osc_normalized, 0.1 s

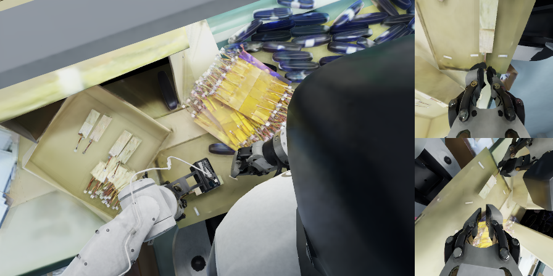R 192 36 81, 0 68 -73, 61 58 54, 9. L 173 181 46, 4 -22 -97, -99 -15 -1, 2. Camera 121 130 1076, 16 -6 -99, -34 -94 0

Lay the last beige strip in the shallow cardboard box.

[0.000, 0.000, 0.000, 0.000, 0.000, 0.000, 0.84, 0.017, 0.023, 0.048, -0.017, 0.006, 0.031, 1.00]
